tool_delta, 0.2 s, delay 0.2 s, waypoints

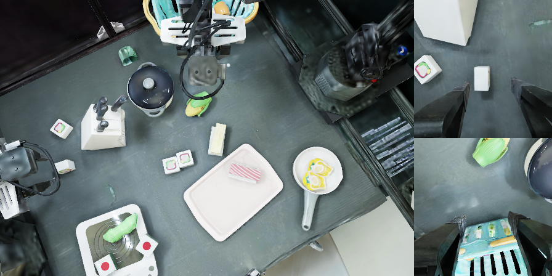R -7 526 308, -1 100 0, -100 -1 -1, 44. L -354 603 73, 39 88 27, 40 10 -91, 45. Camera 700, 0 97 23, 100 0 0

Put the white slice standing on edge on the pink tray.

R500500500500500500501 L483489513493496498498
